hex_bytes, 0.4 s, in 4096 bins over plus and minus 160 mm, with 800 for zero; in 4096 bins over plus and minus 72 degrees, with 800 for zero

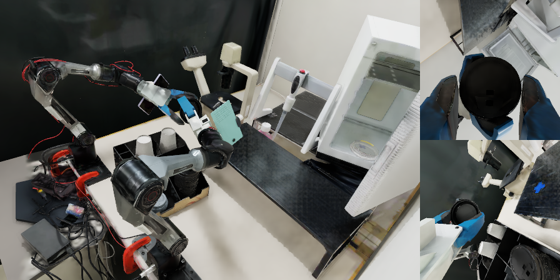R -3 533 861, -22 14 97, 48 88 -2, 84. L -12 534 873, 90 18 -39, 41 -64 65, 86. Camera 847, 7 60 80, 99 -12 0

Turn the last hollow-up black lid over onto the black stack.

80D8078017FD8057FF6DD7F58127F97F87F47F2711
